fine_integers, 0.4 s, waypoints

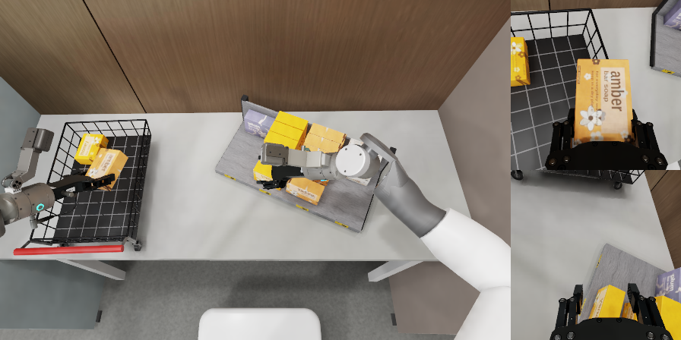R 497 -18 174, 28 73 -62, 94 -8 32, 56. L 476 382 196, 64 -34 -69, -27 -94 22, 60. Camera 139 -25 879, 45 3 -89, 0 -100 -3
49747,-1828,17435,-17534,-18697,-11422,5553,47553,38201,19609,26246,-2450,10438,5953

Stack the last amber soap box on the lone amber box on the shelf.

46419,2011,24201,-11714,-23181,-13303,5796,45480,26515,22717,23038,-4906,8883,1928
